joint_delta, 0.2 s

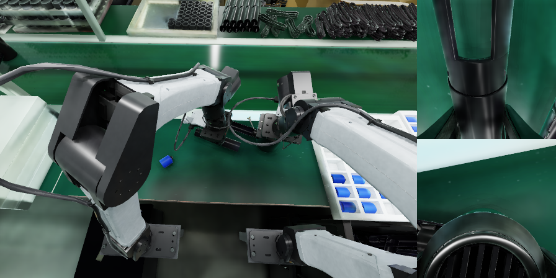R joints 7 81 51 -37 7 16, 316 -182 81, 40 -7 -91, -17 -98 0, 73. L joints -31 112 81 -56 10 -101, 304 -15 43, -5 -17 -98, 94 -35 2, 34. Camera 38 9 549, 46 3 -89, 4 -100 -1

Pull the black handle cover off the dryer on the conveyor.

R503520478489492506458 L490526492513499490466
